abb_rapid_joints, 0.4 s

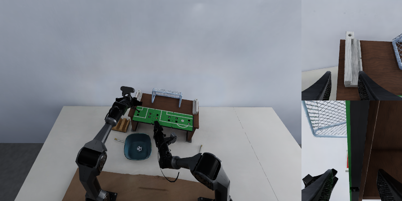R joints 57 111 -50 47 -67 66, 381 23 221, 97 25 -1, -1 0 -100, 53. L joints -5 102 -92 7 30 -9, 528 189 290, 81 -10 -58, -13 -99 0, 34. Camera -93 33 987, 66 4 -75, 7 -100 1
T_ROB_R: MoveAbsJ [57.0,111.5,-49.7,47.4,-67.2,66.4], vmax, fine, tool0;
T_ROB_R: g_MoveTo 53.0;
T_ROB_L: MoveAbsJ [-5.2,101.8,-92.5,7.3,30.3,-9.4], vmax, fine, tool0;
T_ROB_L: g_MoveTo 33.7;

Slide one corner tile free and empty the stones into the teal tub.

T_ROB_R: MoveAbsJ [51.9,109.2,-45.3,40.1,-66.4,70.8], vmax, fine, tool0;
T_ROB_R: g_MoveTo 53.8;
T_ROB_L: MoveAbsJ [-7.1,80.4,-64.8,17.7,19.8,-9.2], vmax, fine, tool0;
T_ROB_L: g_MoveTo 53.5;
